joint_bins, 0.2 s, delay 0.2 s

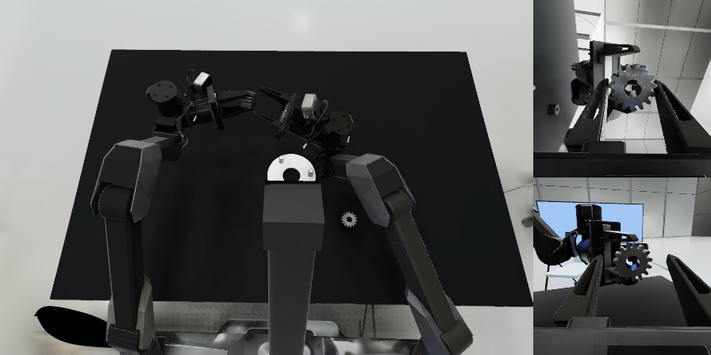R joints 34 136 -109 -72 44 5, 497 69 238, 26 86 44, 96 -28 -1, 63. L joints -11 110 -84 -50 -66 -90, 500 102 235, 24 -97 4, 4 5 100, 42. Camera 19 33 923, 39 2 -92, 2 -100 -2

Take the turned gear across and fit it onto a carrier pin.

128 132 119 131 128 129 77 128 128 128 128 128 128 76
